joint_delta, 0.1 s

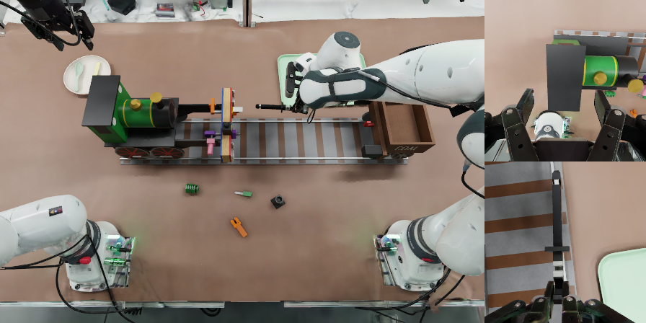R joints 41 15 -6 -127 22 149 -67, 463 -169 120, 1 21 -98, 100 -9 -1, 10. L joints 18 -22 -24 -114 -8 95 -4, 444 452 457, 0 0 -100, 3 -100 0, 70. Camera -92 21 1039, 35 1 -94, 0 -100 -1

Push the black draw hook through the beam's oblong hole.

R551444525431487555535490 L500500500500500500500501
